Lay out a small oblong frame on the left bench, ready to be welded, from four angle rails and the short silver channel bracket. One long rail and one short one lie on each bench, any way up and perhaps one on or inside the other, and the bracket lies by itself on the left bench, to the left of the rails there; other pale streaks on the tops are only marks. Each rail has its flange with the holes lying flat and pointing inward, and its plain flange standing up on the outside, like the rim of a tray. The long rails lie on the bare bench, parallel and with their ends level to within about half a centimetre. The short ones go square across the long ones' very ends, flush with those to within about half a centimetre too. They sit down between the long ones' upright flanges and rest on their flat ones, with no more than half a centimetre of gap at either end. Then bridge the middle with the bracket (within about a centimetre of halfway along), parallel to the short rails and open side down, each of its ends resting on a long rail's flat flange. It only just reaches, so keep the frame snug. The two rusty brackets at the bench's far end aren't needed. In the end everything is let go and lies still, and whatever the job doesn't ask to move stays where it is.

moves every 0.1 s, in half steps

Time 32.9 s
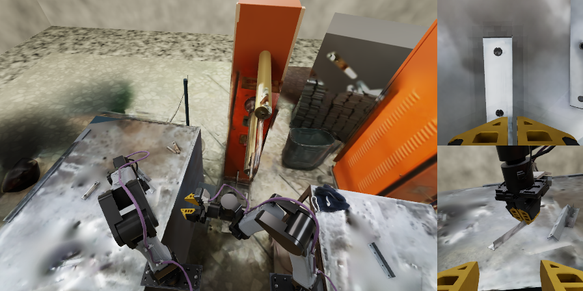C549 R465679328403503523523511597039 L412703347490598515573497568002

R461538537440526498500 L463492509505494518499
R461534537440526500500 L466492507505494514499
R463536537442526500500 L468492504503494514499
R472536530456520499500 L474494504503496512499
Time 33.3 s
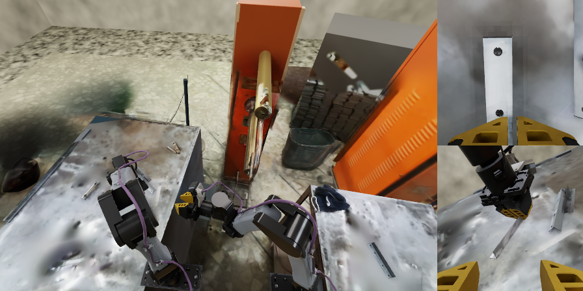C549 R459679332405508531532536587039 L410703347486598516573499569002

R476538526460518499500 L482494501503496508499
R476538524462516499500 L490496503
R474534522464516499500 L496498500
R477530518474512498500
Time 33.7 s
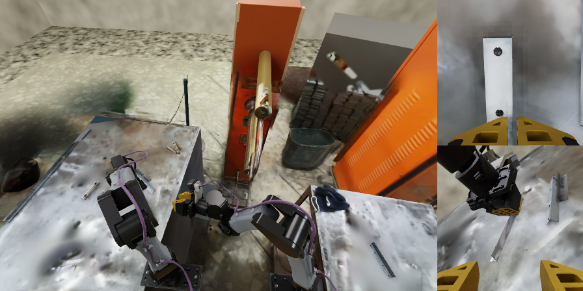C549 R457681335408514536538551577039 L408702348483597516572501569002

R479530516476512500500
R479530516476512500500
R475528516476512500500
R473526516476512500500
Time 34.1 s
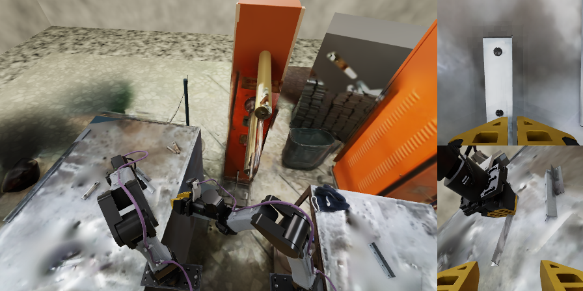C549 R455682336409518539541560569039 L408702348483597516572501569002

R477526516480510499500
R483528511486508499500
R489528509492504499500
R488526507
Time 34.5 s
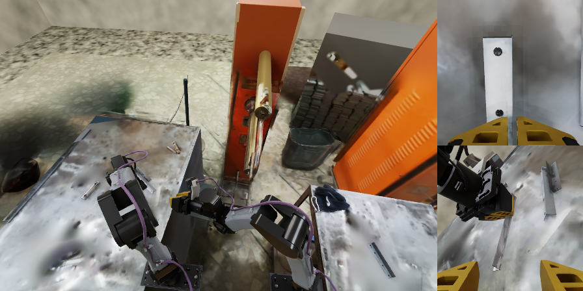C549 R454682337411520540543564564039 L408702348483597516572501569002

R488522505
R488520505
R490516505
R494504502
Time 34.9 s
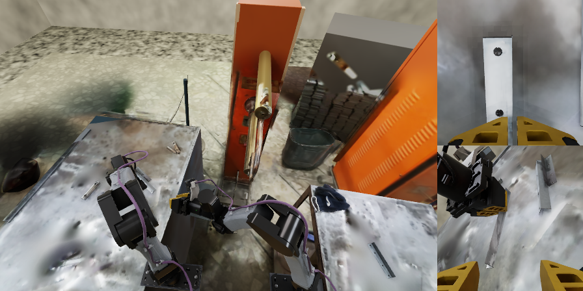C549 R453686338411522540544565562039 L408702348483597516572501569002

R496494502
R496490502
R498490502
R498492500
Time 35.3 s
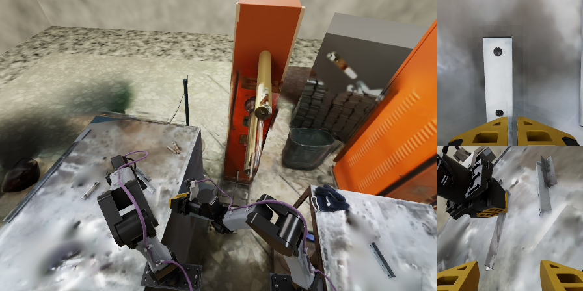C549 R453686338411522540544565562039 L408702348483597516572501569002

R500494500
R500496500
hold
hold
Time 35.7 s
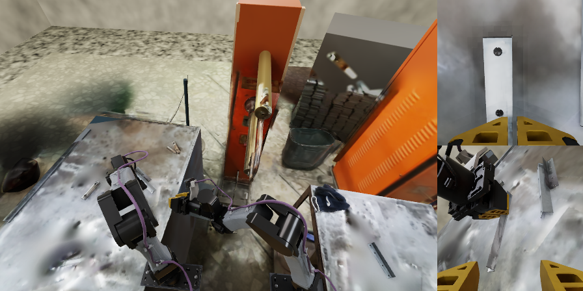C549 R453685338411521540543565563039 L408702348483597516572501569002

hold
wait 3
L500506498
L500510498
L500512500
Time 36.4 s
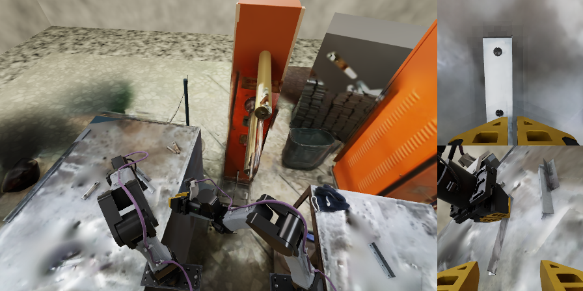C549 R453685338411520540543565563039 L409703347483597515572501569002

L496512504
L494514506
L495514508
L494518506
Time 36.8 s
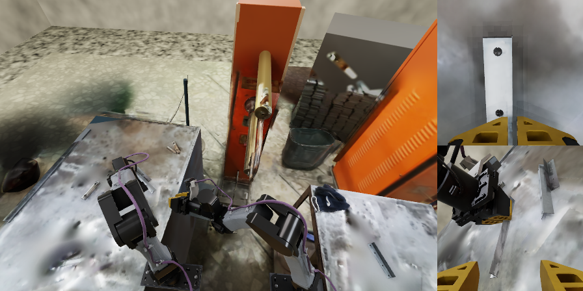C549 R453685338411520540543565563039 L409704347483597516572501569002

L494522506
L494522506
L496526506
L496528506
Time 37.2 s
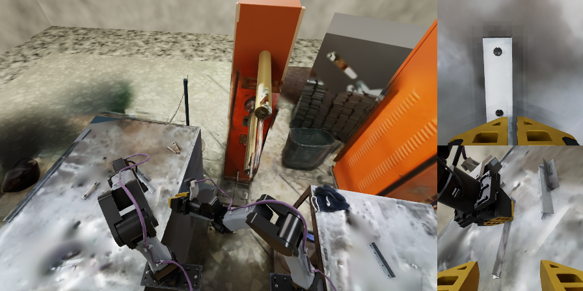C549 R453685338411520540543565563039 L409706347483597517572501569002

L496528506
L496532504
L496534506
L498536504
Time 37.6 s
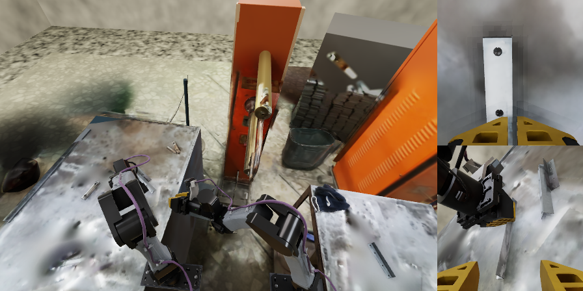C549 R453685338411520540543565563039 L408707347482597518572501569002

L498532502
L498526504
L496522504
L498522504
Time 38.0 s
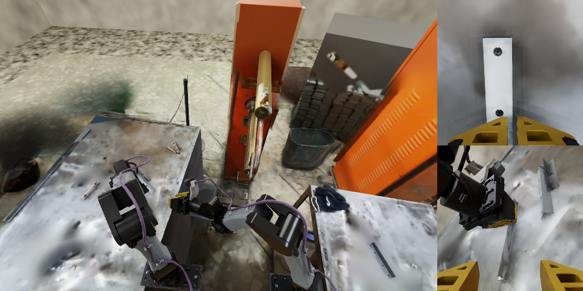C549 R453685338411520540543565563039 L408708347482597518572501569002

L498522502
L498518502
L500500500500500500499
hold
L500498500
L502496500
L502496500
L502494500
L502492500
L502490498
L504488498
L504486498
L504484498
L504482498
L504480498
L504480498
L504480498500500500515
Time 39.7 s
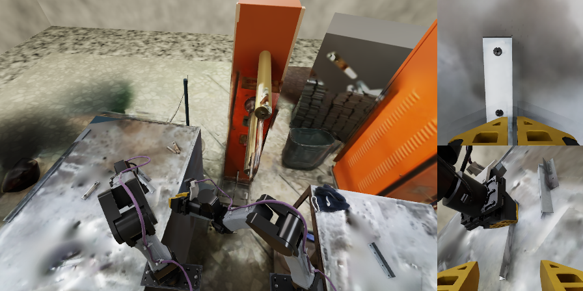C549 R453685338411520540543565563039 L408709347482597517572501569003

L504480498500500500515
L504480498500500500511
L504480500
L500480504
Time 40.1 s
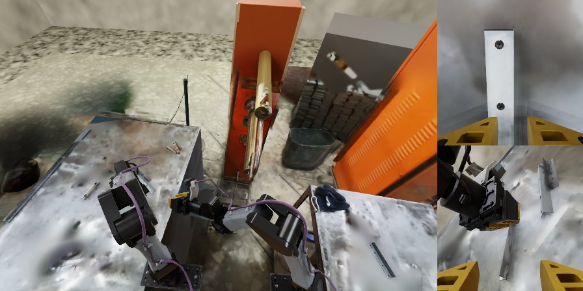C549 R453685338411520540543565563039 L409708346483597516572501570015

L498484506
L496466506
L498448502
L514440523500496500525
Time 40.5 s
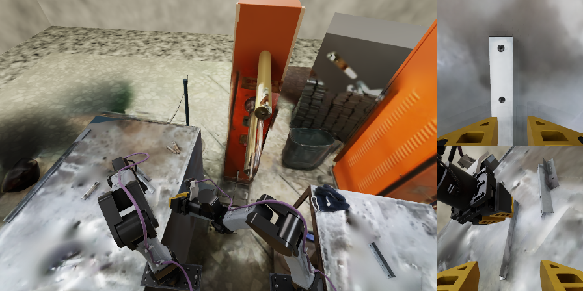C549 R453685338411520540543565563039 L408702347482597518571501570021

L531444542500494498525
L542472549498492496520
L543498539494492496507
L532522524488490495500
